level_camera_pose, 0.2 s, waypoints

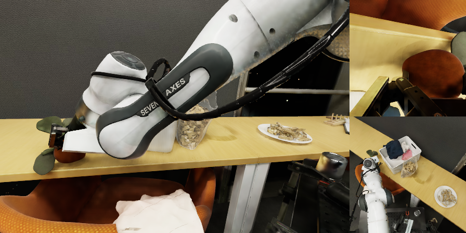R -289 267 444, -58 77 26, -73 -36 -58, 64. Camera 292, 2 31 95, 100 -6 0
R428567361442577526427464442064

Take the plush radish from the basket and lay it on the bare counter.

R427568361443578525428466440024
